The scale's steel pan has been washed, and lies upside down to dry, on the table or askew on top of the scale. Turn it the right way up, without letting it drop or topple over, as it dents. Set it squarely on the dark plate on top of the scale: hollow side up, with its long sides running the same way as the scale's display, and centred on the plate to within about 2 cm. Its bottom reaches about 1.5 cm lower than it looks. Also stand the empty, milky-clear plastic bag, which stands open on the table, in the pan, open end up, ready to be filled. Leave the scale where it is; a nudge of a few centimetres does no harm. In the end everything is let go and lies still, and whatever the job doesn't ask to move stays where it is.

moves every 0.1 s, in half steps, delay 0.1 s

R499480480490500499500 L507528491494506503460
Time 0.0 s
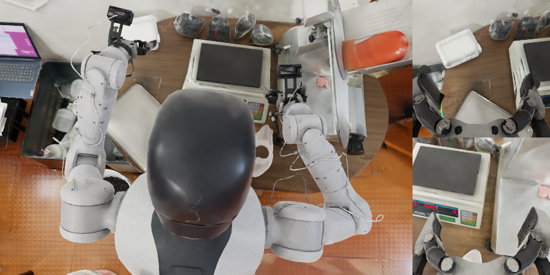C572 R570731370495560580600502505120e613735264 L450719407519554582597500477120e414739302

R499460460482498498500 L516556482489514505460
R501454474492498497500e539442523 L512552484489512505464
R503454473490500497500e555412517 L510552485489510505483e464488488
R503452459481498496500 L514562480487514508494e456484488
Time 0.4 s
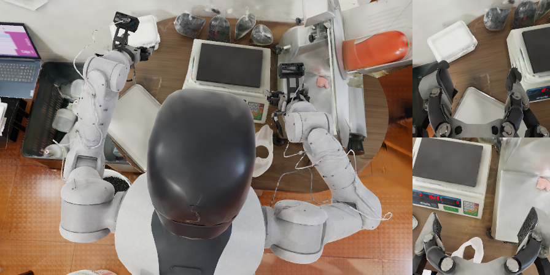C572 R570726364494569572600503506120e618727268 L453727404524559577595501469076e412740300

R507454473489498495500 L506554485489510507500
R509458475489500495500e538398499 L510554485489510507500
R503458461481500496500 L514562480487514508500
R513458476489502493500 L512552482489512505500e471486496
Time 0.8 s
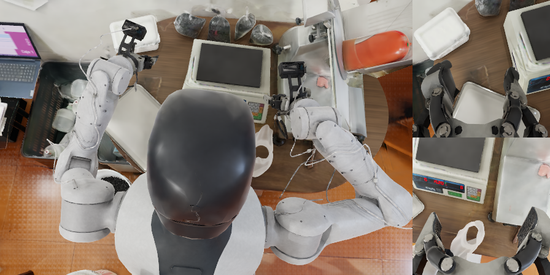C572 R569720356493578562600503508120e627707269 L455738401527566570592504461073e407738298

R512462480489500495500 L510552485489510505500e467480498
R508472469482498498500 L510560483487514508500
R512472480490502497500 L510548485489512505500
R512480482487502496500 L510550485489510505500
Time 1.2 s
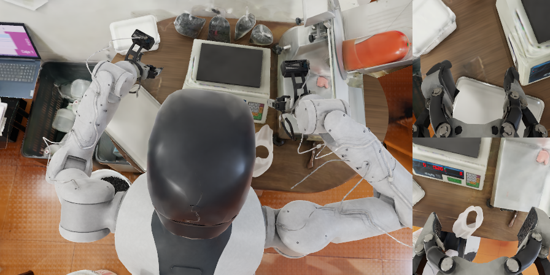C572 R570714350494585553600502508120e630691268 L458749398531573561588503452073e403736298

R509488473479500497500 L514562480487514508500e484488504
R512484484488500498500 L512550482489512505500e480484505
R510484487488500498500 L508548487491512507500
R509494477479498497500 L514558484489514507500
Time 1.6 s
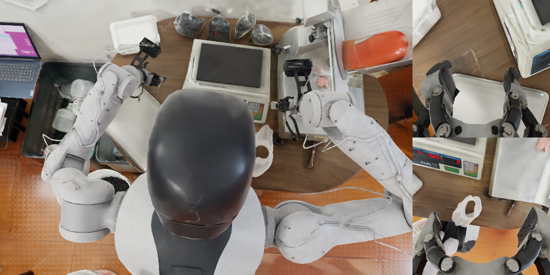C572 R571713345495591542600502508120e630680267 L461759395532579552583503445073e401734298

R510490485485500496500 L512548484489510505500
R510490487488500498500 L512544486490510503500e495490511
R508494481484498498500 L514544486491512505500e494486513
R508494483484500498500 L508548485489510507500
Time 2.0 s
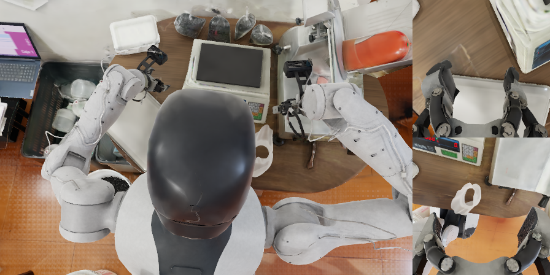C572 R572712341496595530600502509120e629671265 L464769392533584544578501438073e401734299

R507494493492500497500 L505526493494506503500
R505496493494500497500 L507520493496506502500
R503498490492500499500 L507522493494506503500
R505496491492500499500 L507524493494506503500e497490510
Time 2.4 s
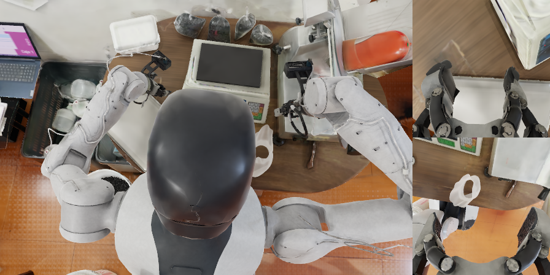C572 R573712339497597522600501510120e627665265 L465776390533587538575501434073e401733300

R503498494494500499500 L505518495496504501500e493488511
R503498496496500499500 L501514496496504502500
R501498496496498499500 L501512496
R501498496496498499500e489470491 L504512498498502502500
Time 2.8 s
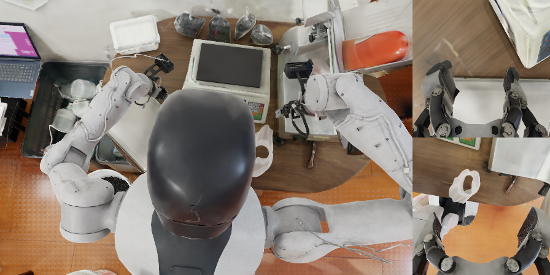C572 R574711337497598518600501510120e626661264 L466780388533588534573500431073e401732302

R503498494496500499500e487468490 L506512497498504500500
R505496495496502499500 L506512497496504501500
L502506500e495490509
Le493490507
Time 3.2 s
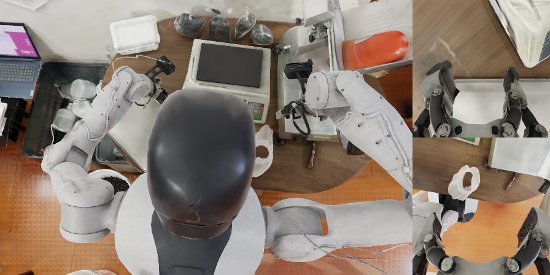C572 R574711336497599515600501510120e624657263 L467782388533589532571499430073e402732302

hold
hold
hold
L498526498497500504500
L497552494491500509500
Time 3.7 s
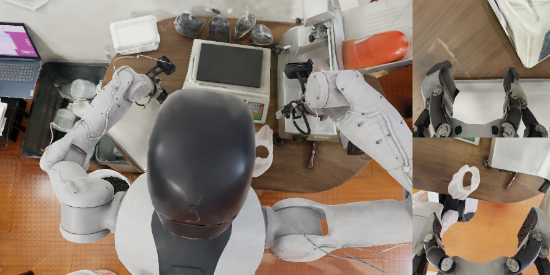C572 R574711336497599515600501510120e624657263 L466783388532589531571499430073e401731303

L494560487491502509500
L490552485493502507500
L477534479497496504500
L468518470498494502500
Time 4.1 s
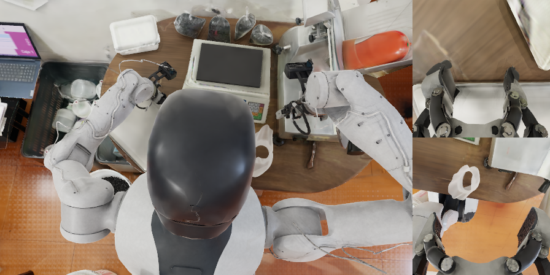C572 R574711336497599515600501510120e624657263 L465792387528592527571499430073e404732304

L459508467498492500500
L457506465498492500500
L459506465498492500500e458484471
L466506470498494500500e465484476
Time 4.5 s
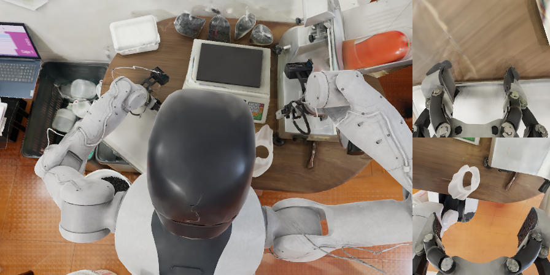C572 R574711336497599515600501510120e624657263 L457793381526592528575499434073e397732298

L471506476498496502500
L486506482
L488504485
L488504485500498500500
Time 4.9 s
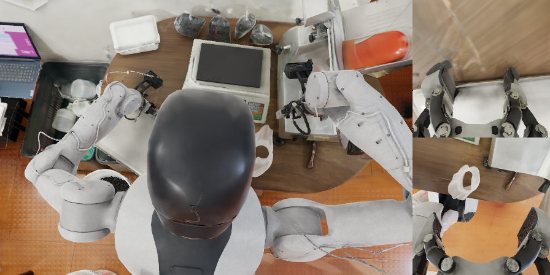C572 R574711336497599515600501510120e624657263 L453794377525593529577499436073e392729294

L484504486
L486504484498498500500
L486504486498496500500
L488504485
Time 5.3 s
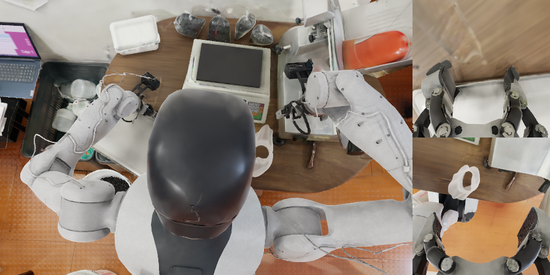C572 R574711336497599515600501510120e624657263 L450794375524592530578499438073e390728292

L490504487
L495504491
L497504494
L499504494
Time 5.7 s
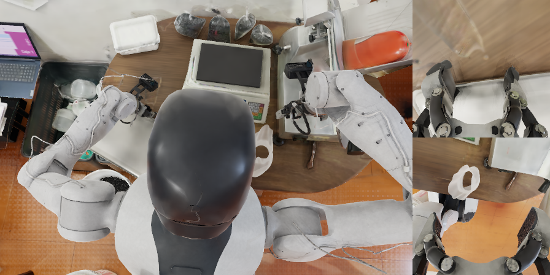C572 R574711336497599515600501510120e624657263 L448794374524592530579499438073e389728291

L499504494
L499504494
L499504496
L499504496
L499504496
L500504498
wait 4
L498498496
L497498492
L495500493
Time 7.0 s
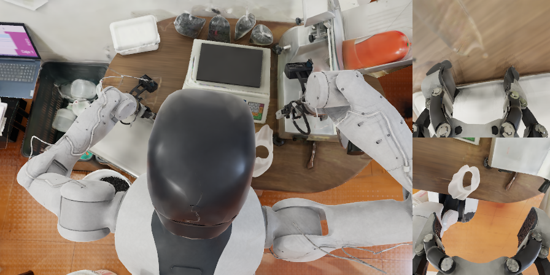C572 R574711336497599515600501510120e624657263 L448794373524593529579499438073e388728290

L497500494
L498486496499496496500
L500474498501494492500
L493444493501488480500
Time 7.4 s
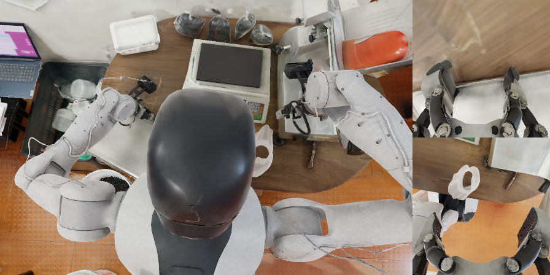C572 R574711336497599515600501510120e624657263 L448793372525592529580497440073e387726288

L490422485502480467500
L475420475503472461500
L470432457502470453500
L460448441500468454500
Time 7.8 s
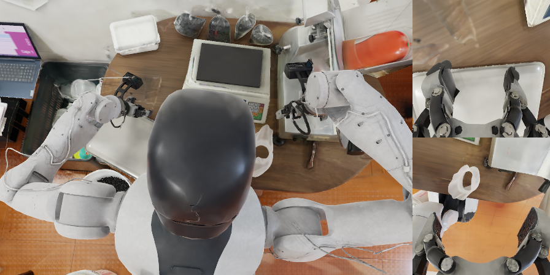C572 R574711336497599515600501510120e624657263 L446778368544583535584475453073e378719278

L455460431500468454500
L454472421498470452500e484450375
L451476414498468450500e520500344
L444480412497462446500
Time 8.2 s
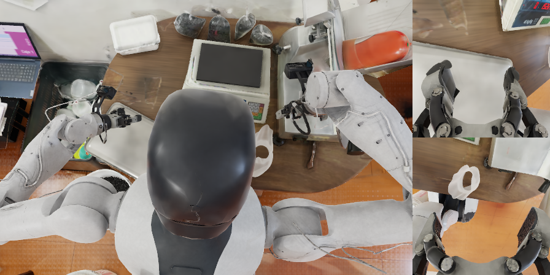C572 R574711336497599515600501510120e624657263 L438770355562563546578445470073e372707256

L443486419497462448500
L448494422500464450500
L446504422498466450500
L445514420498466450500
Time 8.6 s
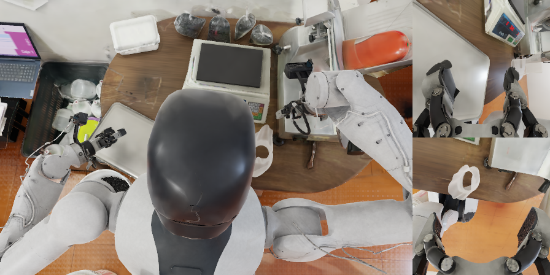C572 R574711336497599515600501510120e624657263 L428767338569537562556418487073e384710228

L445518420498466450500e565506429
L449532418496466452500e564516445
L450540422498466452500
L457562431499472458500
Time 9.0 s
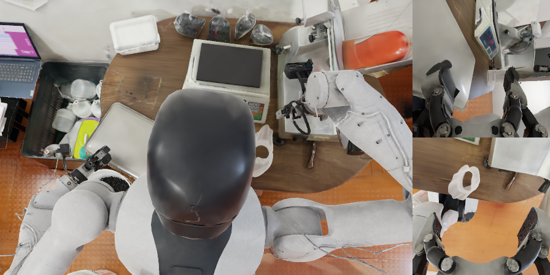C572 R574711336497599515600501510120e624657263 L418771321562512578524403497073e395712215

L464582442498476466500
L480588468497484476500e552580513
L492592485498490484500e562590524
L491556505503490492500
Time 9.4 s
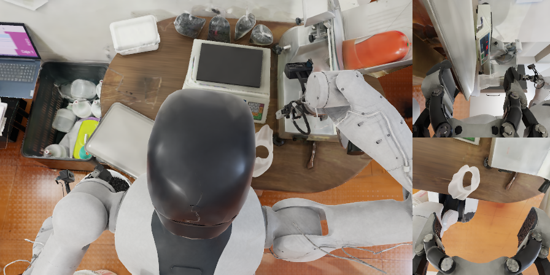C572 R574711336497599515600501510120e624657263 L413785310553503585503400501073e402719215

L495530509
L497510506e521522507
L499502504e520516501
L495498507
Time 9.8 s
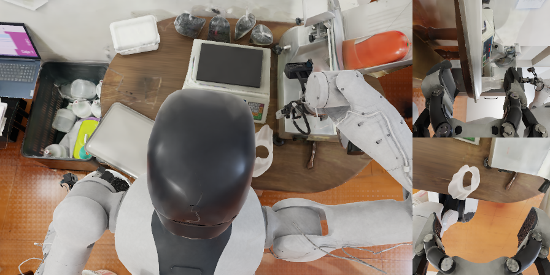C572 R574711336497599515600501510120e624657263 L412793310550500587499400500073e408728218

L497498504
hold
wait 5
L517500520
L529500539500498500500
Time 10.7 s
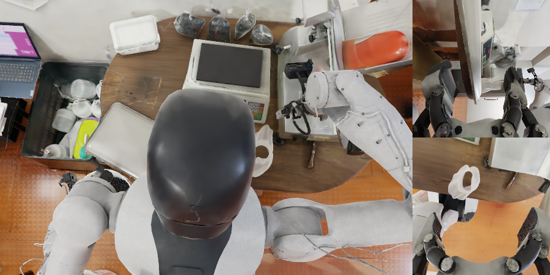C572 R574711336497599515600501510120e624657263 L412793311549500587500400500073e409730219

L524496533e540524501
L518496528e543526503
L512496533
L512494533
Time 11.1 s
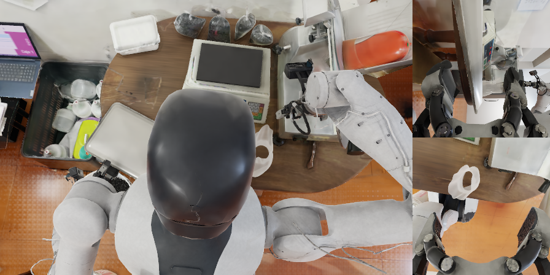C572 R574711336497599515600501510120e624657263 L417794317549500587500400501073e415733219

L509496519
L510498515e527514505
L510500515e531518506
L504496518
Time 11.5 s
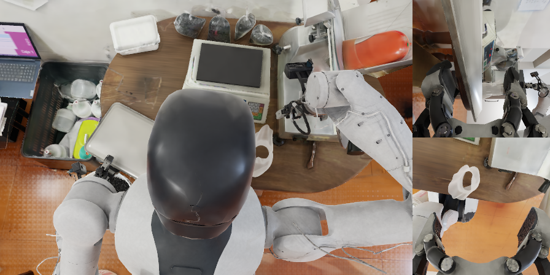C572 R574711336497599515600501510120e624657263 L419794321549500587500400501073e418736220

L504496516
L506498515
L508498515
L507498511e523512505
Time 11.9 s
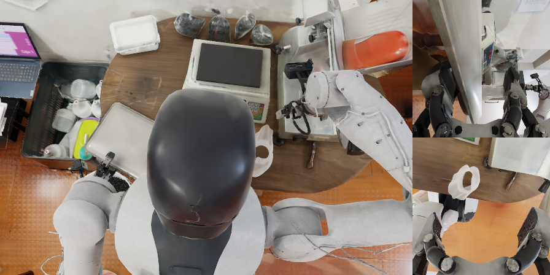C572 R574711336497599515600501510120e624657263 L420793324549500587500400500073e420738222

L505498505e521510503
L499496504
hold
hold
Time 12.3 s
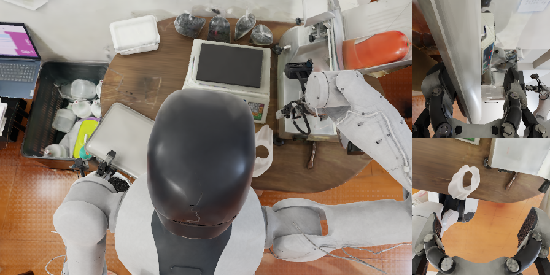C572 R574711336497599515600501510120e624657263 L421793325549500587499400500073e423739222

hold
L500500500500498500460
L500500500500498500460
L500500500500500500460
L500500500500500500460
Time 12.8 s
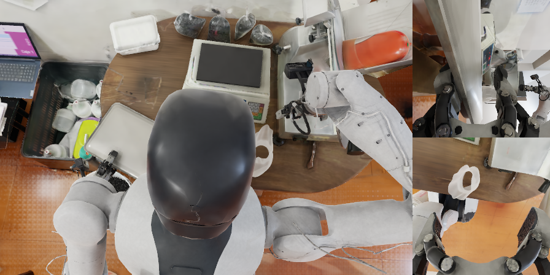C572 R574711336497599515600501510120e624657263 L421793325548500588499400500041e423739222

L500500500500500500462
L500500500500500500462
L500500500500500500462
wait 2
L500494500
L500488500502500498490
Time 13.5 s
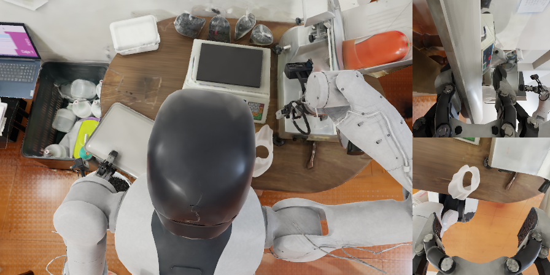C572 R574711336497599515600501510120e624657263 L421793326548500588499400500040e423739222

L502462502506500497490
L504440503508500497490
L507424509508500497466
L510422513507500495472e523488479
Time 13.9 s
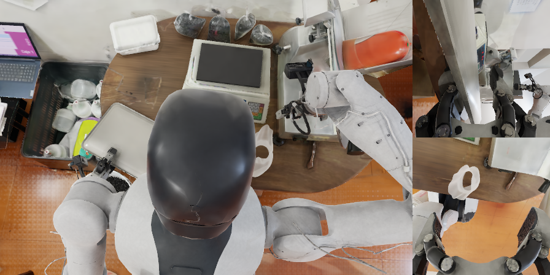C572 R574711336497599515600501510120e624657263 L422784327548495587497400496028e424737220

L513422521509500495476e525494487
L516418528512498496477
L511438523508498497477
L510460513506500497477
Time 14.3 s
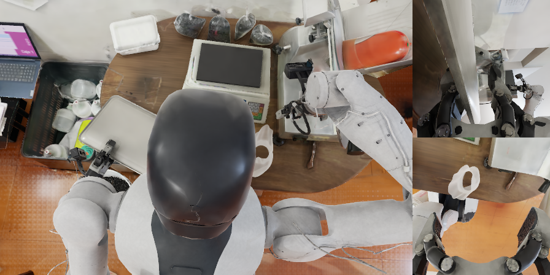C572 R574711336497599515600501510120e624657263 L424770331548489587494401491024e427735217

L503482506
L501490504
L498494502
L498494502
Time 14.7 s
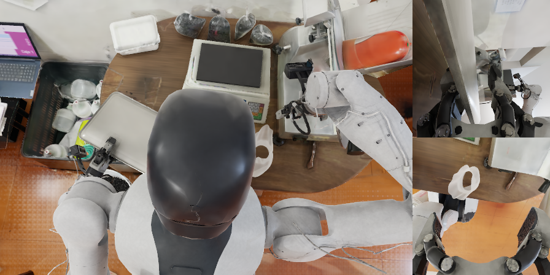C572 R574711336497599515600501510120e624657263 L425767332548488587494401490024e427735216

L498492502
L498494502
L500494502
L500496502
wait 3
L503486506501502504490
L506474513499502508490
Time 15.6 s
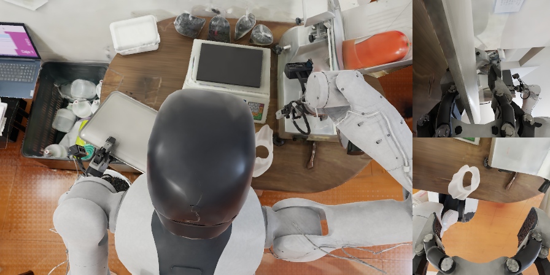C572 R574711336497599515600501510120e624657263 L425766332548487587493401489024e427735216

L518440528497506523490
L525414539496510533490
L530396547503514542490
L532402548506514546490
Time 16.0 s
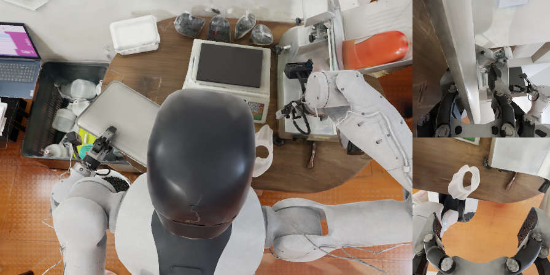C572 R574711336497599515600501510120e624657263 L428753339553498585510401492024e424733216

L532410548515516551490
L532416548521518556490
L530430549526518559490
L530434549528520561490e437520573
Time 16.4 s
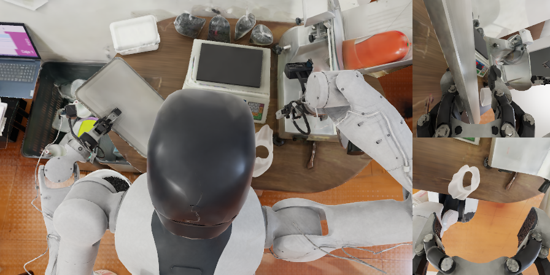C572 R574711336497599515600501510120e624657263 L434736349560512579544413479024e412734222

L530446547530522559490e436516581
L530452547532524558490
L532466542531526556490
L534470542533528556490
